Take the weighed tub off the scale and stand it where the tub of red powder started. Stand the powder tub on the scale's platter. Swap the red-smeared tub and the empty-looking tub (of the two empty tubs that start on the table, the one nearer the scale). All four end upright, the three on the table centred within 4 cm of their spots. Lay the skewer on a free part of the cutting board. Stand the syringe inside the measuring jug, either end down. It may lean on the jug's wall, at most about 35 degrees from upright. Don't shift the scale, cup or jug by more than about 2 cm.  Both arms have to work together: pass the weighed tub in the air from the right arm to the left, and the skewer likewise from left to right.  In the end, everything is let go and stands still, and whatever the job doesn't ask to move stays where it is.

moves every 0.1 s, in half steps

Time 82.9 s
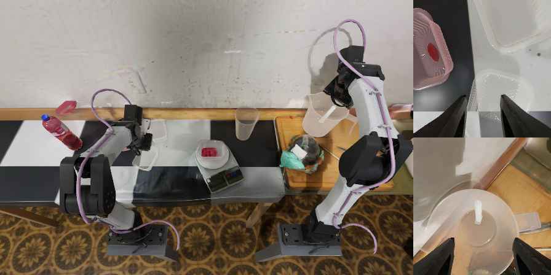C558 R624662390544581538561503421055 L430704368490594533598514490032

R454460380487468499529 L407498612515442500500
R456476403488470501516 L420500607518452499500
R464492439490476502515 L449516569513468501500
R473500459493482501507 L470530537505478502500
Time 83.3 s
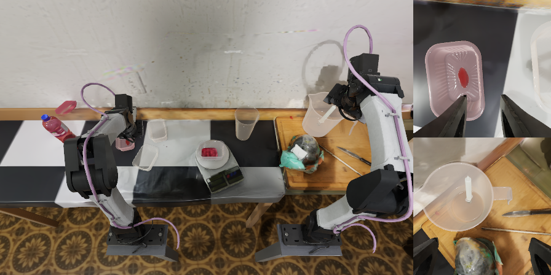C558 R617653371539582542572501431087 L416706383482592535598513516032

R482506483495488502500 L486524516501488503500
R487508494495492502500 L492516512501492503500
R493508501495496502500 L493512510501494503500
R494508504 L494510508501494503500
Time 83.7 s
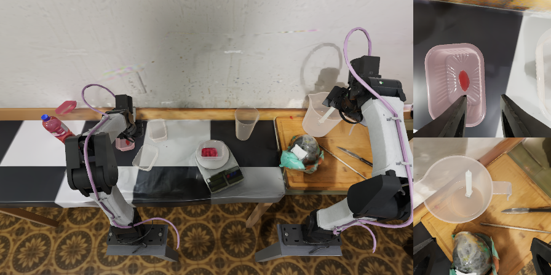C558 R616653369538582542574500433089 L415707384481591536597513519032

R494506504 L494512508
R495506506 L495512506
R495504506 L496510505
R498504505 L498504505
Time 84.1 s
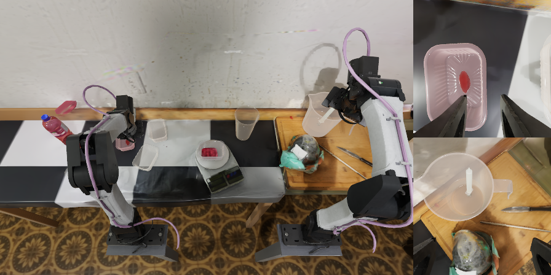C558 R616654369537583541575500434089 L415708384479591535597514521032

R499504506 L500498504
R500502504 L500498504
R500498504 L501498503
R501496503
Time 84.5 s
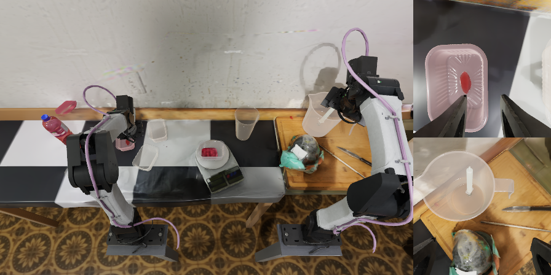C558 R615654370537583541575499434089 L414708385479591535597515521032

R501496503
hold
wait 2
L497510512503502499500
L493524521507502499500
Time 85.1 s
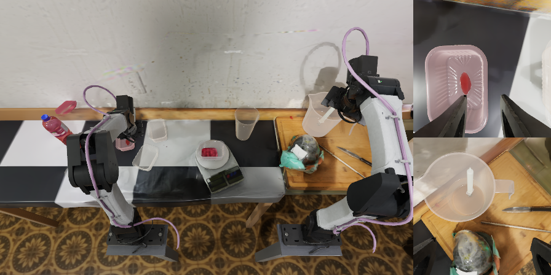C558 R615654370537583541575499434089 L414709385478591535597514522032

L490542517
L489554506503502499500
L492558490496502498500
L495556482492502498500
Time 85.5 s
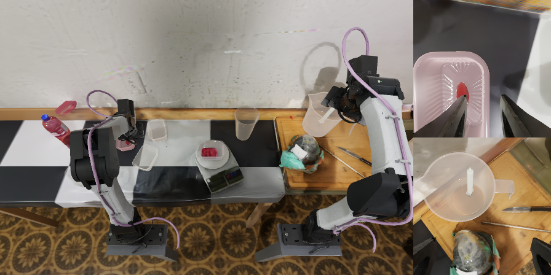C558 R615654370537583541575499434089 L413715387478590537596514523032

L499538484495504498495
L499524488496504498495
L499514488498502499491
L501512489496502498491
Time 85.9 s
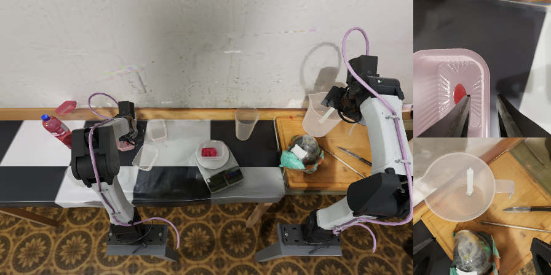C558 R615654370537583541575499434089 L412718387478591536596515522023

L501514487496502498491
L500514485495502498491
L501512487496502498492
L502508490496502498494
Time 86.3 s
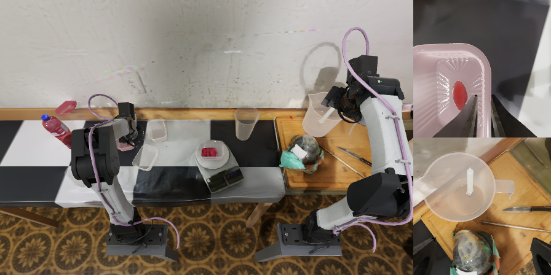C558 R615654370537583541575499434089 L412719386478591535596515522011

L502506495498502499495
L501502498500502500495
hold
hold
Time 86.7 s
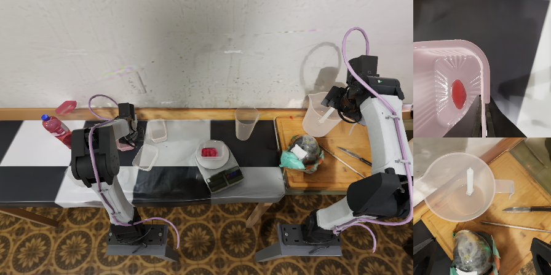C558 R615654370537583541575499434089 L413720386479591535597515521002

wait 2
L500490491496500498500
L501482483492500498500
L501460487494500499500
L501440494496500498500
L499432502500500500500
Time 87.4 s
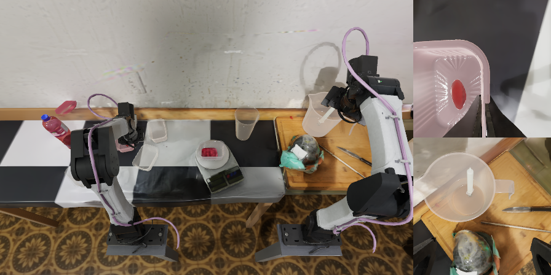C558 R615654370537583541575499434089 L413718383480593531597514520002

L498428514508500502500
L499438517510500502500
L498452514508500502500
L499462513506500501500
